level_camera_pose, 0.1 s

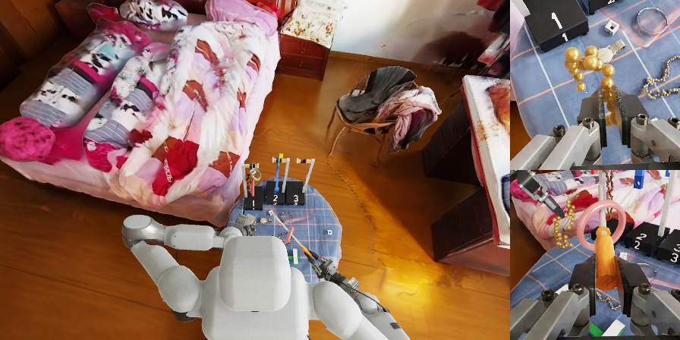R 217 1210 326, -62 25 75, 78 5 63, 18. L -31 1265 474, 25 84 48, 90 -2 -43, 8. Camera 1442, -1 84 54, 100 1 0
R554802331438525575578505563018 L492816369525584548590498457008

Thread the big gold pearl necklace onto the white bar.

R554802332438525575578505563000 L492807373534581548583498444000
